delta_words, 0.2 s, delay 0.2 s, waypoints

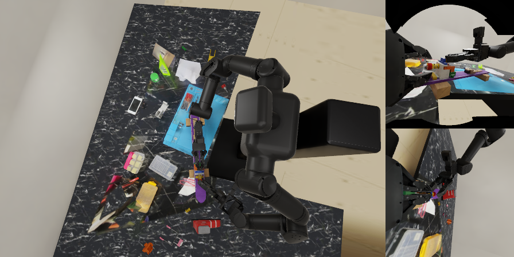R 38 1132 -18, 6 26 -96, -100 0 -7, 8. L 46 1164 -95, -78 19 60, 27 96 5, 46. Camera 1259, 0 98 19, 100 0 0

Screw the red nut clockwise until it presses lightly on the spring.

R right 1 cw 1 close 8 L right 1 near 4 tipaway 1 tipright 15 open 1
